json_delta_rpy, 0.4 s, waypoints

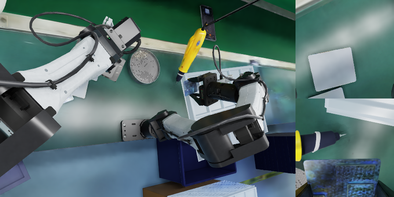R 141 -383 104, 30 8 -95, -90 -30 -31, 57. L 207 -31 88, 19 -32 -93, -46 -87 20, 88. Camera 4 196 702, 13 -53 -84, -8 -85 53

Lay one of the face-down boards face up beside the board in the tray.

{"right": {"position": {"x": -27.3, "y": -66.0, "z": -14.0}, "rotation": {"roll": -8.0, "pitch": 7.5, "yaw": -6.0}, "grip": 0.53}, "left": {"position": {"x": -6.4, "y": 10.8, "z": -21.2}, "rotation": {"roll": 11.4, "pitch": 6.1, "yaw": 7.9}, "grip": 0.89}}
